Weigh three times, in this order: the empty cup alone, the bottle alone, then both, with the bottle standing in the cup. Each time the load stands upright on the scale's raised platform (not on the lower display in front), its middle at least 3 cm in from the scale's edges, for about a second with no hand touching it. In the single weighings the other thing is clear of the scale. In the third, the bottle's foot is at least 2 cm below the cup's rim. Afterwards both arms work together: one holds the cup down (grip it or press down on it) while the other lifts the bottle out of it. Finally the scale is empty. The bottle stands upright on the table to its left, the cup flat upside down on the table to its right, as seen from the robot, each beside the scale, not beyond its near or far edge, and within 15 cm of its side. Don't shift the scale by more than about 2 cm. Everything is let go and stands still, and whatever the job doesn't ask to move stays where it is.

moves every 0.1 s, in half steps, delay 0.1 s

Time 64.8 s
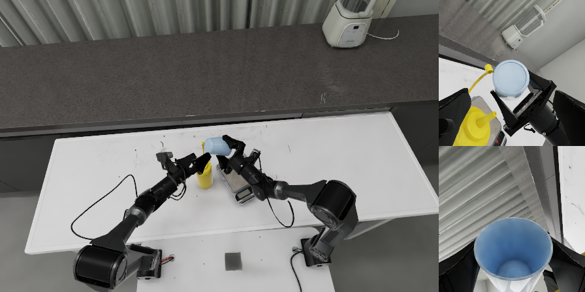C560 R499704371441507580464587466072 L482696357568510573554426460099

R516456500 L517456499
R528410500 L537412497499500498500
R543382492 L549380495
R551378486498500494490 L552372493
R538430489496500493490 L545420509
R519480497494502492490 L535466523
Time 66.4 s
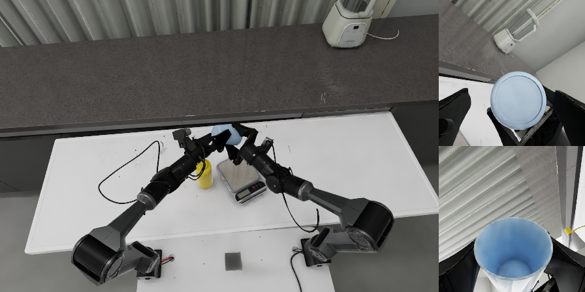C560 R506681369440506580464587466072 L498676366568509573552424461099

L504496502
L500494497
L500494494
L500494494
L500494494
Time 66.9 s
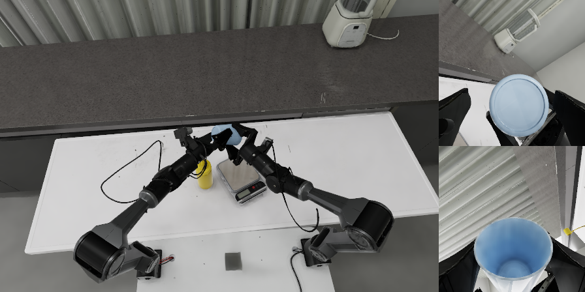C560 R506681369440506580464587466072 L499676367568510573553424462099

L500494494
L499492496
L499492496
L500494497
L500496497
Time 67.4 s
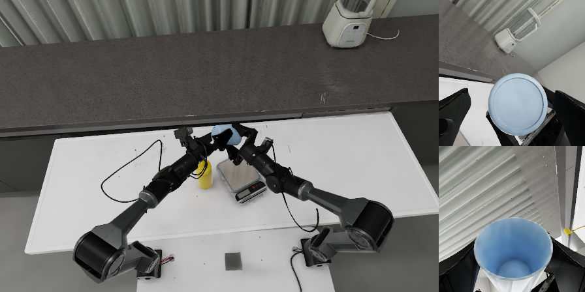C560 R506681369440506580464587466072 L499676367567510573554425461099

hold
hold
hold
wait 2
L500502500500500500492
L500500500500500500492
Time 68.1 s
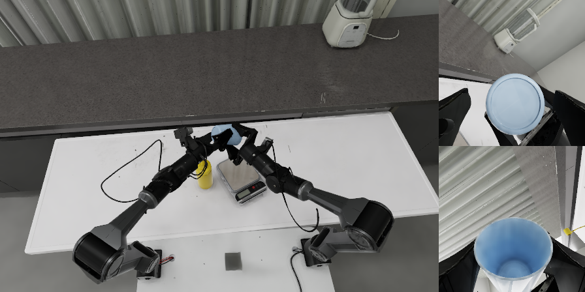C560 R506681369440506580464587466072 L499675366567510573554425461098

L500500500500500500485
L500502500499500498485
L500502500499500498485
L500500500499500498485
L500502500499500498485
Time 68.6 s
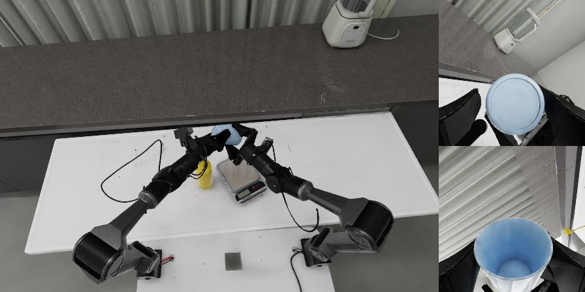C560 R506681369440506580464587466072 L499675366567510573554426461075

L498502501499500498485
L498500501499500498485
L498502501499500498485
L498502501499500498492
L500500500499500498492
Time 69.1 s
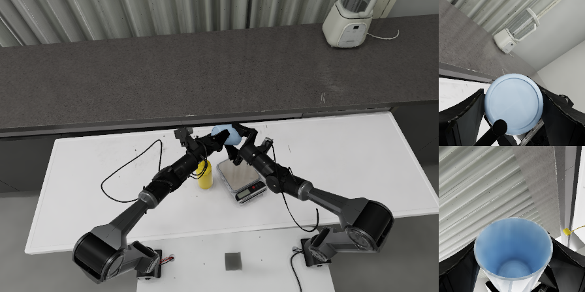C560 R506681369440507580464587466072 L499675366568510573554426460062

L500500500499500498492
hold
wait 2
R500500500500502500528
R500500500500500500528
R500500500502500499519
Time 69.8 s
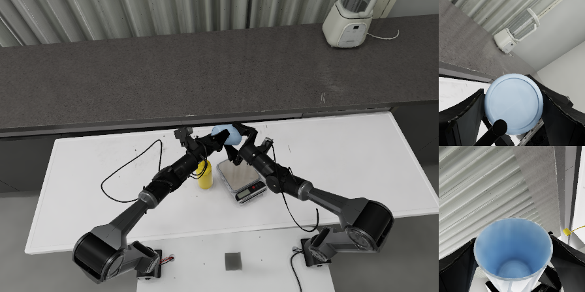C560 R506681369440507580464587466088 L499675366568510573553424461062

hold
hold
hold
hold
R522496479500502500500
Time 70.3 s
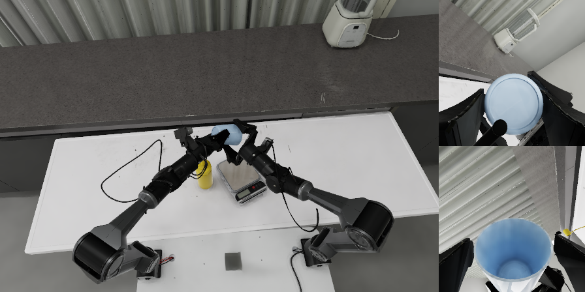C560 R506681369440507580464587466098 L499675366568510573553424461062

R544494460500504500500
R560492447500506500500
R572496465497512500500 L512502524503496510490
R581504487496518498500 L523504546506492519490
R585510501495520497500 L530504564506488526490
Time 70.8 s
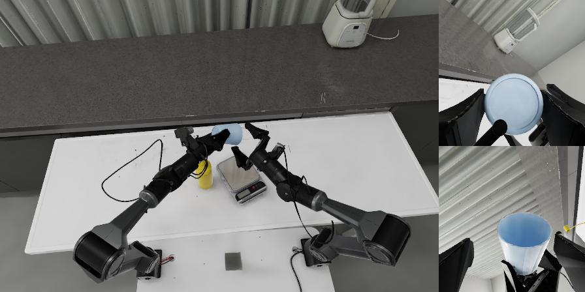C560 R516678363444504583462587470098 L500676368567511573556427460062

R590512516495524497500 L537510563505488530490
R586514524495526497500 L542514559503490531490
R584514528495526497500 L544516555502492533490
R555518519493518495500 L530508535501494523490
R554518520492516496500 L530510527500498521490
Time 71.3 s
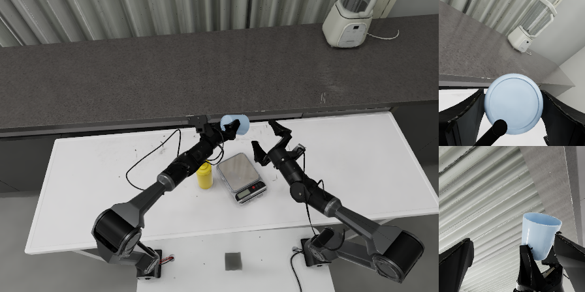C560 R534676367460503592456587478098 L508680380559523578572442462062

R562518524492520496500 L538512526501500523490
R577516529492524496500 L549514530500500528490
R552518519492516496500 L534506518504500523490
R554518517492516496500 L534508513502504524490
R561518516492518496500 L540510510502506527490
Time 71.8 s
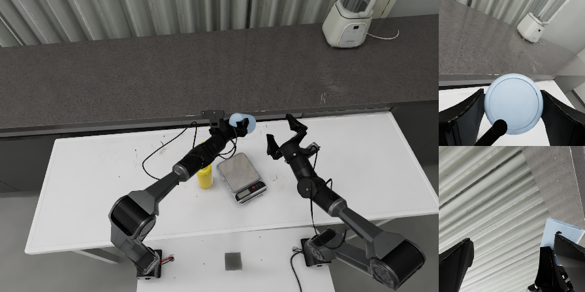C560 R548675372475503597453587485098 L516686386554533577580453464062

R576516519493524498500 L552514511502508530490
R553518513493516498500 L537506503500506521490
R553518510493516498500 L536506499501508520490
R563518509493518498500 L541506496500510521490
R579516509492524496500 L553510494501512526490
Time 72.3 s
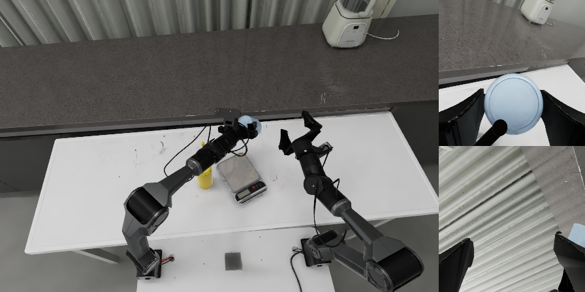C560 R561674375490503599451587493098 L524694389551545573586467461062

R553518507490516498500 L538498492501508517490
R554520504490516498500 L537500487501510517490
R562518502492518499500 L540500485501512517490
R577514501492522499500 L548506483501516523490
R550518500492514499500 L535496483500512516490
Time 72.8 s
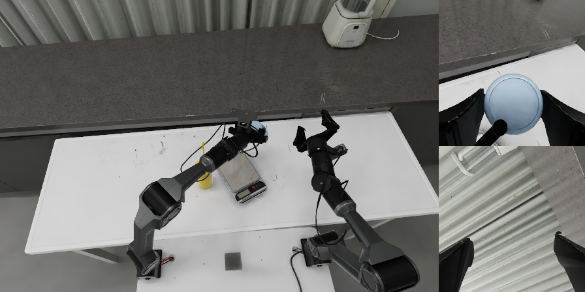C560 R577673376507502600451587501098 L534703388549556567587479455062

R550518497490514501500 L534496479500514516490
R560518494490518501500 L537496476500516516490
R576516491492522499500 L546502471500520518490
R549516495493514501500 L532492476500514513490
R548518491491514502500 L532492473500514513490
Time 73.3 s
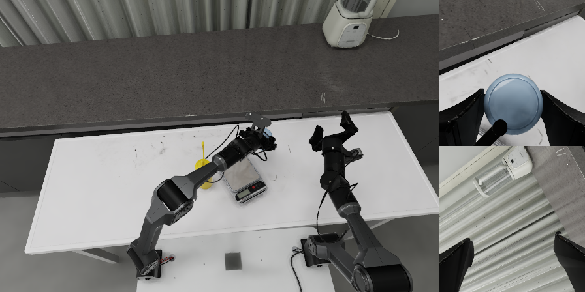C560 R592672374524502597452587510098 L543711384548566559583488445062

R555518487491516502500 L534492469500516513490
R571516482491522502500 L543496464500522516490
R546520490490514501500 L529488470501516510490
R517522499490504501500 L531492463499518511490
R497522505490496501500 L535496457498520513490
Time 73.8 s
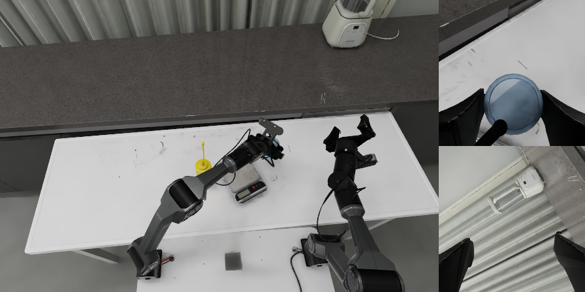C560 R605671370538502592453587517098 L551720379547573550576495436062

R491520508491494502500 L536496456498522513490
R489520509491494502500 L537506451498524513490
R489522509491492502500 L537514451498524513490
R491518508493494501500 L534514453496524511490
R492514506496496501500 L523498462498516507490
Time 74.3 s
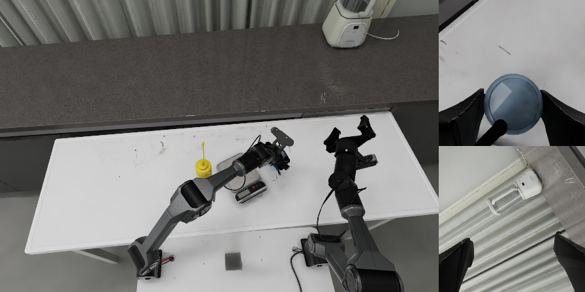C560 R605672370538504593453587515098 L559730372546580539565500424062

R497510505 L512494474500510503490
R498508504 L503490485
R498508504 L502488490
R498508501 L501488492
R498506501 L502484490
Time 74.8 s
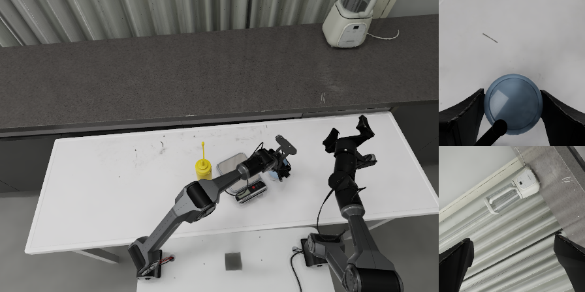C560 R604673371536505593452587514098 L561739368545583534560501420062

L502478490
L502478490
L498484488500500497490
L497490487
L494494487
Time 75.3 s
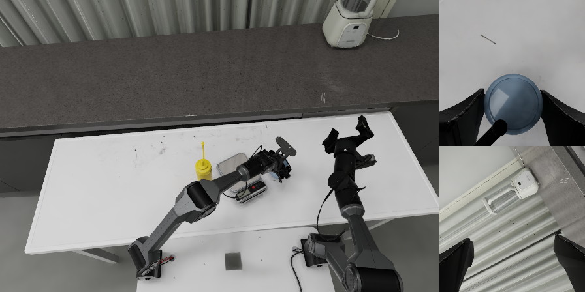C560 R604674371536506593452587513098 L562740369547581536560501420062

L493496485
L490494485
L490494485497502505490
L490494485497502505490
L490494485497500505490
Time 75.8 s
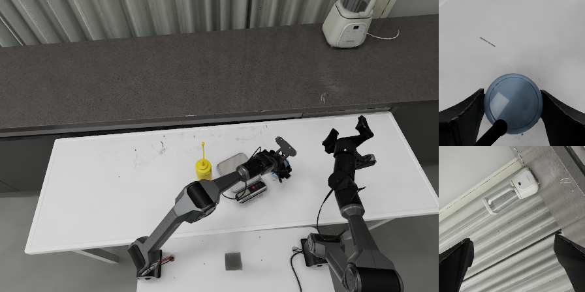C560 R604674371536506593452587513098 L563740369549580536559501419062

L487494485497500505490
L488494486497500505490
L490496488
L494494492
L497496497
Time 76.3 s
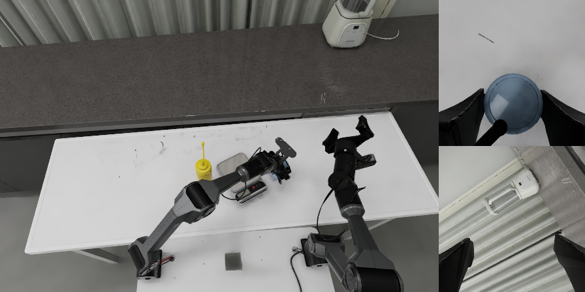C560 R604674371537506593453587514098 L562740367547581535559501419062

L500494500
L501496502
L501496502
L501496502
L501496502
L501496502
L501496502
L501496502
L501496502
hold
L501496502500500500538
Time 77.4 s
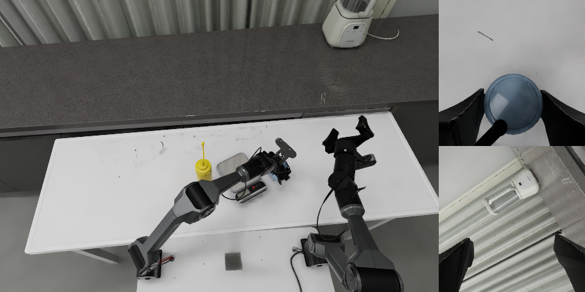C560 R604674371537506593453587514098 L561740367546582534559501419062

L501496502500500500538
L503494503500500497527
L508490506503500495508
L506490508503500495500
L505490506
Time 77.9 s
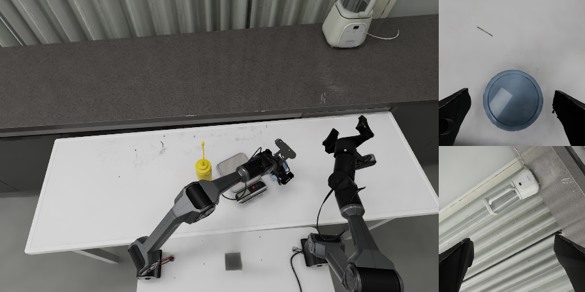C560 R604674371537506593453587514098 L561741366545583533559501419099

L504492505
L488468492
L472442482
L458422472
L454414468
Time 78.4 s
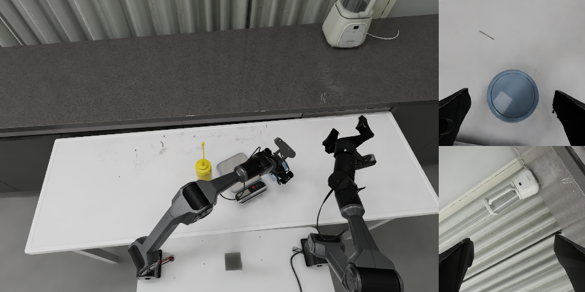C560 R604674371537506593453587514098 L559736365547581535559501419099

L450420466
L448426463
L464456473497500505500
L477486483497500505500
L489510491497500505500
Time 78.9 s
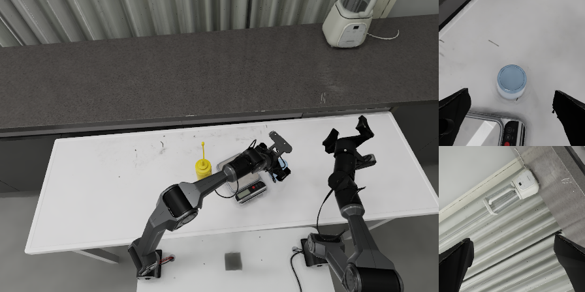C560 R604674371537506593453587514098 L552718360549580536559501419099

L494516492497500505500
L494516492497500505500
L494514492497500505500
L495512494
L497508497
